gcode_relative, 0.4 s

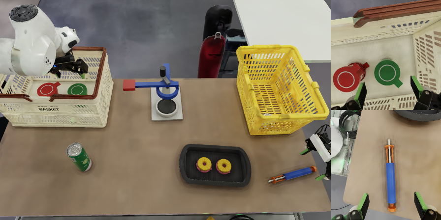R 297 -518 73, -8 34 -94, 97 24 1, 88. L 632 332 164, 26 -1 -97, -2 -100 1, 88. Camera -10 -4 864, 57 -2 -82, -2 -100 2

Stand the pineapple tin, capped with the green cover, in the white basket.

T2 G91 G1 X0.0 Y-0.2 Z57.5
